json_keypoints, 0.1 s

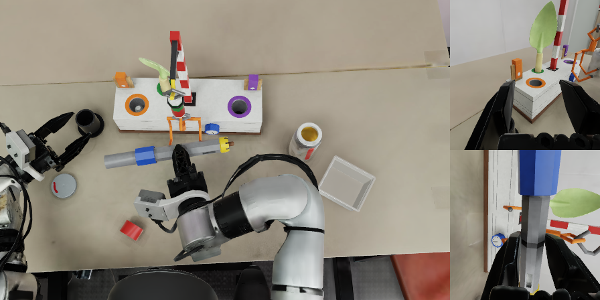R 308 30 141, 90 28 -34, 34 6 94, 24. L 358 218 139, 68 -74 3, -74 -68 3, 49. Camera 79 -54 924, 29 0 -96, 1 -100 0
{"right": {"points": [200.3, -4.0, 181.6, 300.4, 28.4, 119.7, 315.5, 31.2, 161.5]}, "left": {"points": [276.8, 306.3, 135.3, 332.5, 194.6, 140.2, 383.6, 241.5, 138.1]}}

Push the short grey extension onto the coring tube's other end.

{"right": {"points": [205.0, -6.6, 176.2, 310.2, 26.3, 127.8, 316.7, 27.4, 146.8]}, "left": {"points": [276.0, 308.7, 134.5, 332.6, 197.4, 139.2, 383.2, 244.7, 137.0]}}
